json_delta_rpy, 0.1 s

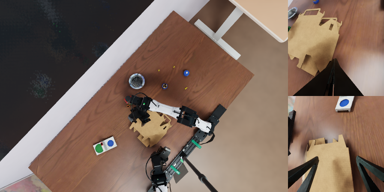R 396 26 85, -17 64 -75, 95 -8 -29, 91. L 160 65 65, 32 -61 -73, -95 -23 -23, 0. Camera 358 -5 1345, 10 -9 -99, -75 -66 -1

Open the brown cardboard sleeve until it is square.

{"right": {"position": {"x": -0.8, "y": -0.7, "z": -0.2}, "rotation": {"roll": -0.3, "pitch": 0.2, "yaw": -0.1}}}
